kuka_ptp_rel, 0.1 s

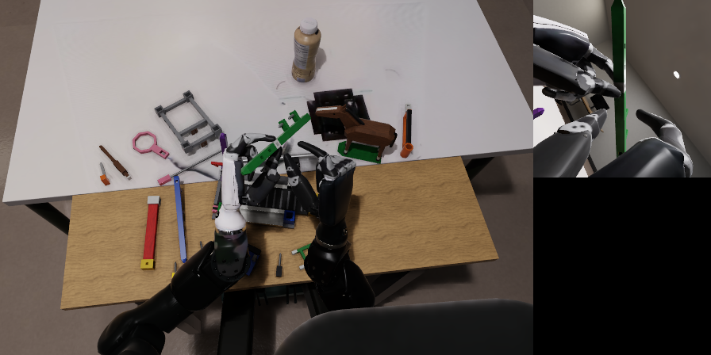R joints -22 7 22 -7 -53 1 -39, 434 -4 320, 71 62 34, 5 -53 85, 30, tips -1 90 172, -1 140 179, -14 100 120, -32 100 120, -50 102 118. L joints -35 18 -44 -11 -3 -1 49, 441 24 334, 29 -83 47, 68 52 51, 11, tips -1 105 161, -4 137 172, 7 102 116, 26 106 115, 44 111 111. Camera 117 64 872, 44 -3 -90, -8 -100 0

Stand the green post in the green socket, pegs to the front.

R: PTP_REL {A1 -0.15, A2 0.02, A3 0.13, A4 0.20, A5 0.05, A6 0.10, A7 -0.13}
R: GRIP(28.9)
L: GRIP(0.0)
